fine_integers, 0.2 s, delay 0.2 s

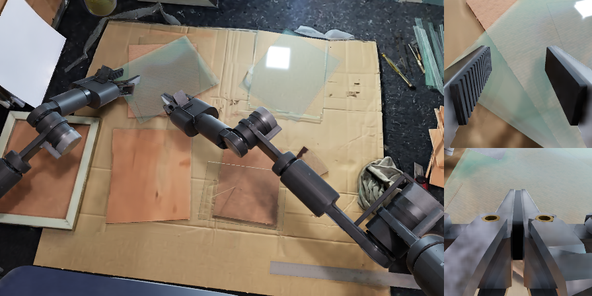R 622 181 42, 59 61 -53, 71 -70 -1, 0. L 687 305 27, 76 -25 -60, -31 -95 0, 45. Camera 49 -49 975, 43 6 -90, 14 -99 0
62201,18111,4235,-22681,-9452,-12495,0,68686,30469,2700,26542,-4143,13357,4472

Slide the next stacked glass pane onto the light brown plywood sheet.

62627,20334,3881,-22514,-9678,-12529,0,68685,30465,2703,26541,-4133,13357,4648
